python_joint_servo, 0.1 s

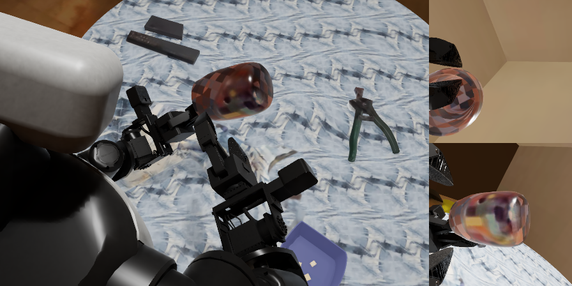R joints 31 -16 -6 -145 -83 39 -11, 369 -65 260, 76 62 -20, 19 -50 -85, 92. L joints -5 7 -25 -76 75 6 -56, 460 -41 224, 55 -61 57, -63 14 76, 19. Camera -34 -266 967, 44 23 -87, 45 -89 0
right.servo_j([0.546, -0.274, -0.107, -2.525, -1.450, 0.686, -0.192])
right.gripper.move(0.092)
left.servo_j([-0.081, 0.118, -0.431, -1.333, 1.317, 0.106, -0.978])
left.gripper.move(0.019)

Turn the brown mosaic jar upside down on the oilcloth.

right.servo_j([0.531, -0.280, -0.090, -2.519, -1.454, 0.682, -0.207])
left.servo_j([-0.099, 0.132, -0.483, -1.324, 1.377, 0.044, -0.987])
left.gripper.move(0.000)
